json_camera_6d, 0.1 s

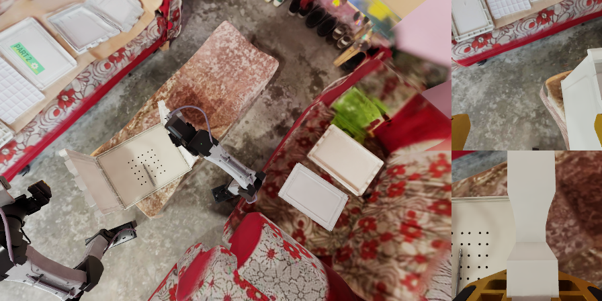R -200 -80 922, -47 -26 84, 82 -49 30, 13. L -621 129 674, -45 -44 78, 86 -46 24, 94. Camera 1180, 18 -18 -97
{"right": {"position": [-0.200, -0.080, 0.922], "rotation": [-0.337, -0.830, -0.445, 0.817, -0.493, 0.300], "gripper": 0.013}, "left": {"position": [-0.621, 0.129, 0.674], "rotation": [-0.248, -0.776, -0.580, 0.857, -0.455, 0.242], "gripper": 0.094}}

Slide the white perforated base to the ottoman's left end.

{"right": {"position": [-0.200, -0.080, 0.922], "rotation": [-0.337, -0.830, -0.445, 0.817, -0.493, 0.300], "gripper": 0.000}, "left": {"position": [-0.621, 0.129, 0.674], "rotation": [-0.247, -0.777, -0.579, 0.857, -0.454, 0.243], "gripper": 0.094}}
